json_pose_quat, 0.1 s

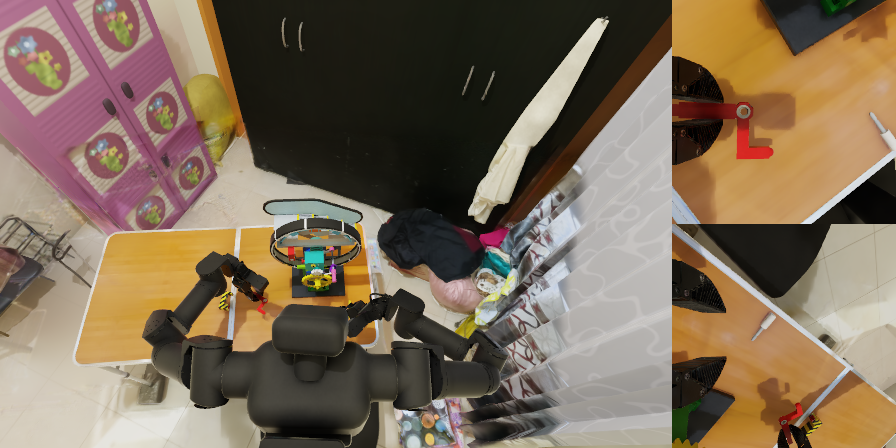R 261 -59 159, 0 62 -79, 72 55 43, 44. L 389 260 80, -13 -23 -97, -86 50 -1, 16. Camera -142 -42 1521, 52 -1 -85, 2 -100 2
{"right": {"position": [0.261, -0.059, 0.159], "rotation": [0.129, -0.370, -0.870, -0.300], "gripper": 0.044}, "left": {"position": [0.389, 0.260, 0.080], "rotation": [0.113, 0.494, -0.859, 0.068], "gripper": 0.016}}

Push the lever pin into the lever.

{"right": {"position": [0.254, -0.030, 0.147], "rotation": [0.090, -0.269, -0.927, -0.246]}, "left": {"gripper": 0.000}}
